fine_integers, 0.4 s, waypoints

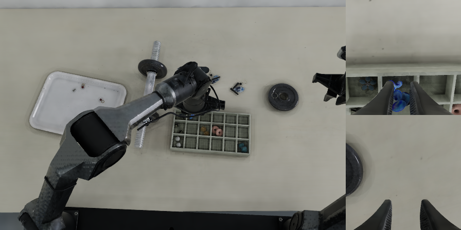R 347 -423 107, 3 -1 -100, -33 -94 0, 26. L 324 -43 50, 6 -6 -100, -9 -99 6, 15. Camera 0 2 855, 36 2 -93, 3 -100 -1
34744,-42265,10655,30908,-5264,437,2592,32382,-4308,4988,30775,-1345,1018,1481

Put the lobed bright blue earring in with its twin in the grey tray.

34743,-42255,10635,30916,-5263,419,2520,32089,-4614,4222,30770,-1207,1005,2706
